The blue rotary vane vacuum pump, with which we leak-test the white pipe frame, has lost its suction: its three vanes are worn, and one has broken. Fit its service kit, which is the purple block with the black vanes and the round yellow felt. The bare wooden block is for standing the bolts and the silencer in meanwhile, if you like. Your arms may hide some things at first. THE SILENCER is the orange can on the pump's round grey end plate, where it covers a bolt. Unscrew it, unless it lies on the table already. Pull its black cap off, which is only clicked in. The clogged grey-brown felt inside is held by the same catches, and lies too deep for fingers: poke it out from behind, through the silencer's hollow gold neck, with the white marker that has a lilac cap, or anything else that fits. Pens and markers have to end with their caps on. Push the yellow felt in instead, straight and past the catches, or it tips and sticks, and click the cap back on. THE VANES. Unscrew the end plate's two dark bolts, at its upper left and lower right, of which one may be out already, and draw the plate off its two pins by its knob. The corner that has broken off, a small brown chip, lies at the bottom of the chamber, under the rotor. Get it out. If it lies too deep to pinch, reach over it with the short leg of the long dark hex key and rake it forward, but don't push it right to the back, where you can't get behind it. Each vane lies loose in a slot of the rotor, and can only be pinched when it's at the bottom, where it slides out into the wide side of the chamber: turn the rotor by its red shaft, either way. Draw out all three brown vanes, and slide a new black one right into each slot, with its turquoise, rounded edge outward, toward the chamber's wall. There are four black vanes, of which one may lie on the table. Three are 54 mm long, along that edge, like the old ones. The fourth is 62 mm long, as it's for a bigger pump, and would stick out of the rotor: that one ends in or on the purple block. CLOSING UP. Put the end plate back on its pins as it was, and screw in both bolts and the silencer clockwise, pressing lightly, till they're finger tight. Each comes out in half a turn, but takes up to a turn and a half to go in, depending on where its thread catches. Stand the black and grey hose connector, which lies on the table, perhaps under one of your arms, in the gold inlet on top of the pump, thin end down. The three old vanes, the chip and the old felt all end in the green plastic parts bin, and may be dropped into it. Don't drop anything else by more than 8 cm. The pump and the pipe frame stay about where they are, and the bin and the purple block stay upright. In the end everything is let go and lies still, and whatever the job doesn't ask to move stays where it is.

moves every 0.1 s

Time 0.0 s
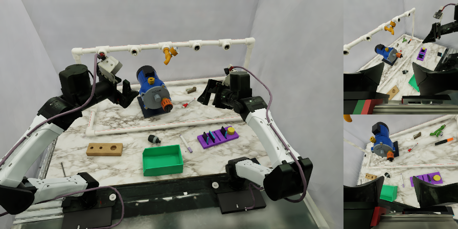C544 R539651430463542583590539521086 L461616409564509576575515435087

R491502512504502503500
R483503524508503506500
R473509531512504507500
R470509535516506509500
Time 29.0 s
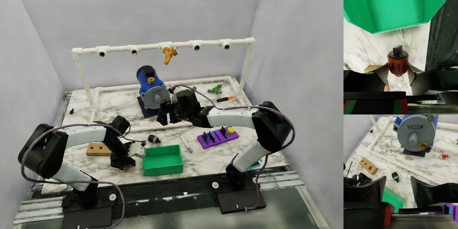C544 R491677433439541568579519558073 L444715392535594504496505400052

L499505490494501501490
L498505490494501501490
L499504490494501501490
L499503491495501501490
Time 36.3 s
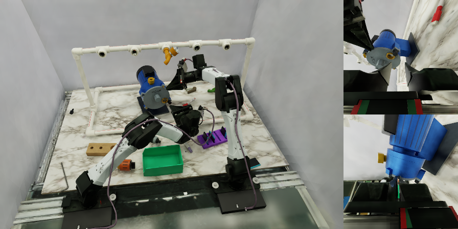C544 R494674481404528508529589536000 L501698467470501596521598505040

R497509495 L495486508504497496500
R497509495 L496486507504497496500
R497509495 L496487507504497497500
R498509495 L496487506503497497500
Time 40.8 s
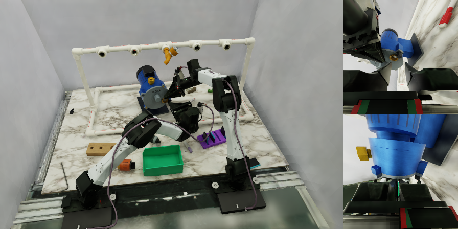C544 R491682474408540503540589524000 L500695469468500595521597508040

R497482513512501503500 L494501512499497505500
R497482513512501503500 L496498512500498503500
R497482513512501503500 L499494509
R497482513512501503500 L501493506
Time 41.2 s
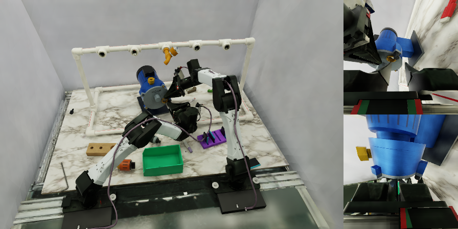C544 R491682474408540503540589524000 L498697471466500594517598506040

R497482513512501503500 L502493505
R497482513512501503500 L502493505
R497482513512501503500 L502493505
R497482513512501503500 L501494504
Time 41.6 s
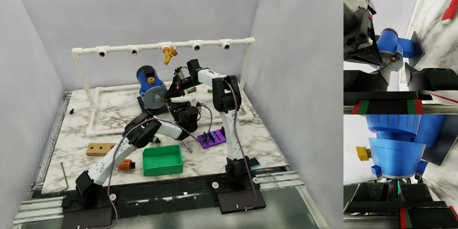C544 R491682474408540503540589524000 L498696472466499594517598507040

R497482513512501503500 L500497502
R497482513512501503500 L499499501
R497482513512501503500
R497482513512501503500
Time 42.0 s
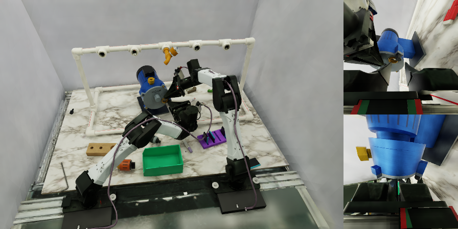C544 R491682474408540503540589524000 L498695472465499594517598507040

R497482513512501503500
R497482513512501503500 L500499503
R497482513512501503500 L498499506
R497482513512501503500 L497499509
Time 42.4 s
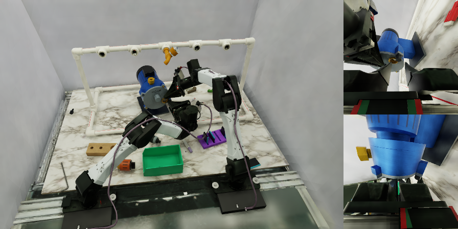C544 R491682474408540503540589524000 L498695473465499594518598508040

R497482513512501503500 L496500510
R497482513512501503500 L498500510
R497482513512501503500 L500500508
R497482513512501503500 L502501505
